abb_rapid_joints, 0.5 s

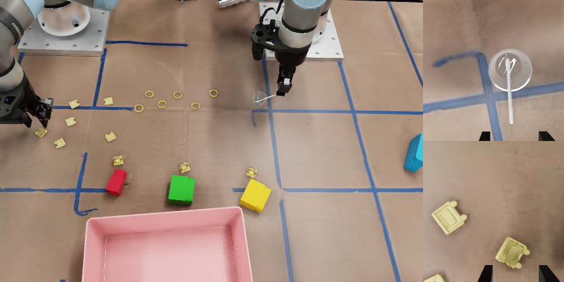R joints 70 -88 140 -142 -90 -21, 382 -374 35, -1 0 -100, 1 -100 0, 36. L joints -90 -74 -145 -50 93 100, 295 257 86, 2 5 -100, -98 18 -1, 36. Camera 866 16 804, -49 6 -87, 2 100 6
T_ROB_R: MoveAbsJ [69.8,-88.0,139.7,-142.3,-90.0,-20.7], vmax, fine, tool0;
T_ROB_R: g_MoveTo 35.5;
T_ROB_L: MoveAbsJ [-90.0,-74.3,-144.6,-49.8,93.4,100.2], vmax, fine, tool0;
T_ROB_L: g_MoveTo 36.3;

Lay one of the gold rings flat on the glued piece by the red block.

T_ROB_R: MoveAbsJ [68.7,-92.4,139.0,-137.2,-90.0,-21.9], vmax, fine, tool0;
T_ROB_R: g_MoveTo 35.8;
T_ROB_L: MoveAbsJ [-90.2,-74.6,-144.7,-49.6,93.4,99.9], vmax, fine, tool0;
T_ROB_L: g_MoveTo 36.5;
